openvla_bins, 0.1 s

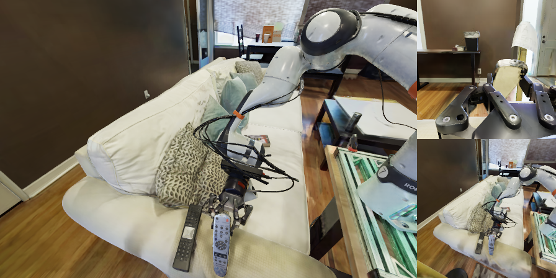R 39 242 454, -35 46 -81, -94 -20 29, 49. Camera 766, -2 -80 -60

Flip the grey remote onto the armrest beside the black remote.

130 133 136 128 128 128 29
